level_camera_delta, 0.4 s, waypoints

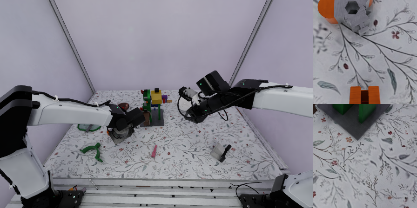R 145 401 369, -38 83 42, 71 -2 70, 48. L -191 532 346, -26 89 37, 75 -6 65, 25. Camera 598, -1 67 74, 100 2 0

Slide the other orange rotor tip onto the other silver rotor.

R500500500500500500501 L462484551475450469475
